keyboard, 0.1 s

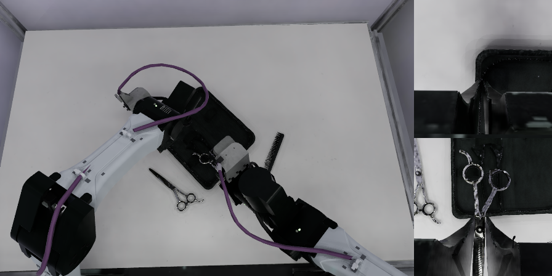R 41 662 114, -54 59 60, 75 0 67, 12. L -126 730 223, -34 89 30, 71 3 71, 2. Camera 761, 0 96 29, 100 0 0

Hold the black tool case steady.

R> x12 L> a1 f1 s3 q1 x2
